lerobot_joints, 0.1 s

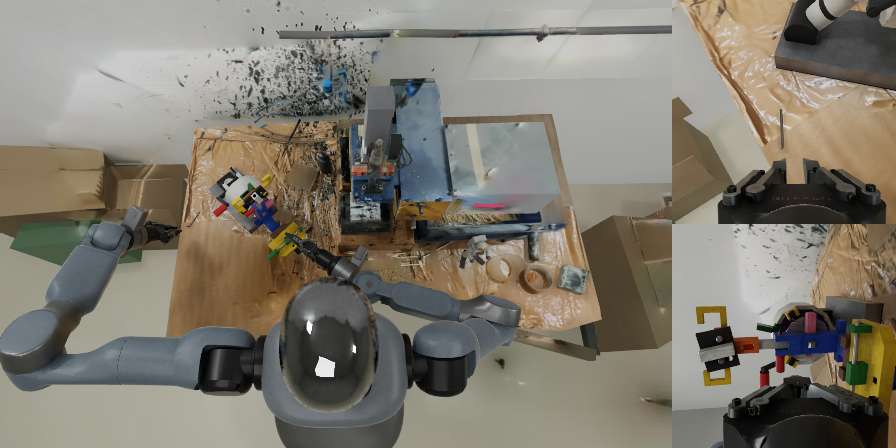R joints -38 50 -42 123 121 20 8, 368 141 200, 59 80 -13, -7 -10 -99, 0. L joints 68 10 -6 -87 -67 19 31, 433 531 84, 41 -21 -89, -51 -86 -4, 18. Camera -16 -15 1283, 36 1 -93, -1 -100 -1
{"right_j1.pos": -38.0, "right_j2.pos": 50.1, "right_j3.pos": -41.7, "right_j4.pos": 123.1, "right_j5.pos": 121.0, "right_j6.pos": 20.1, "right_j7.pos": 8.1, "right_grip.pos": 0, "left_j1.pos": 68.5, "left_j2.pos": 10.0, "left_j3.pos": -5.7, "left_j4.pos": -87.4, "left_j5.pos": -67.2, "left_j6.pos": 19.1, "left_j7.pos": 31.5, "left_grip.pos": 17}

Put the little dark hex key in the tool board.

{"right_j1.pos": -38.0, "right_j2.pos": 50.1, "right_j3.pos": -41.7, "right_j4.pos": 123.1, "right_j5.pos": 121.0, "right_j6.pos": 20.1, "right_j7.pos": 8.1, "right_grip.pos": 0, "left_j1.pos": 69.5, "left_j2.pos": 6.6, "left_j3.pos": -8.7, "left_j4.pos": -85.4, "left_j5.pos": -65.0, "left_j6.pos": 20.8, "left_j7.pos": 32.7, "left_grip.pos": 18}
